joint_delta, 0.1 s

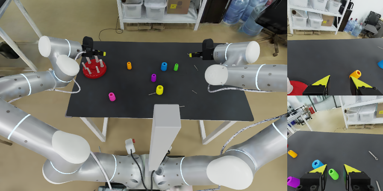R joints 25 -24 -24 126 -17 91 -9, 681 -274 181, 56 54 -63, 45 -84 -32, 27. L joints 28 -23 -14 115 8 79 42, 686 318 175, 53 -54 -65, -44 -83 33, 32. Camera -85 8 969, 50 3 -87, 4 -100 -1

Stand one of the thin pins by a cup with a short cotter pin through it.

R476520510533491510468491 L551516457498474464567497
